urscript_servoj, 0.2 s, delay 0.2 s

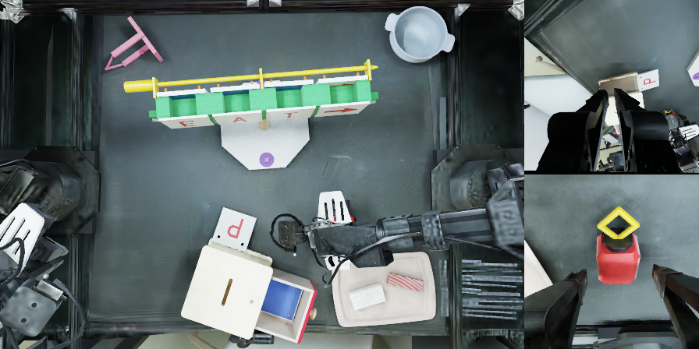R joints 12 14 23 2 69 7, -74 -176 42, 2 -30 -95, 100 8 0, 55. L joints -33 -39 22 1 91 -1, -95 306 298, -15 -23 -96, 84 -54 0, 5. Camera 4 -9 862, 4 1 -100, 0 -100 -1
servoj([0.2046, 0.2448, 0.3960, 0.0400, 1.2082, 0.1272]) # right
rq_move(25) # right
servoj([-0.5756, -0.6872, 0.3854, 0.0103, 1.5861, -0.0203]) # left
rq_move(234) # left

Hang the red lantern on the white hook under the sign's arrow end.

servoj([0.2059, 0.2752, 0.4225, 0.0426, 1.1643, 0.1273]) # right
rq_move(22) # right
servoj([-0.5855, -0.6653, 0.3940, 0.0068, 1.5880, -0.0240]) # left
rq_move(236) # left
